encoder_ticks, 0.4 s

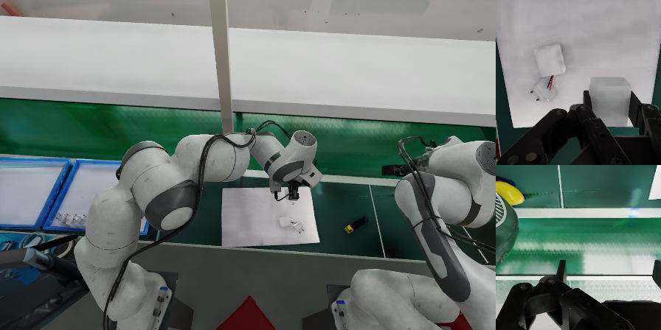R joints -4 -62 -6 -161 -3 127 -8, 350 -438 380, 46 -1 -89, 0 100 -1, 88. L joints -44 26 -10 -104 2 130 30, 386 -135 128, -3 -2 -100, 100 7 -3, 40. Camera -129 21 1091, 55 2 -83, 7 -100 2
2000,1345,1977,216,2010,3492,1956,88,1550,2348,1931,860,2072,3532,2393,40

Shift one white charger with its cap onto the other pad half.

2000,1345,1977,216,2010,3492,1956,88,1510,2457,1949,966,2112,3532,2337,0
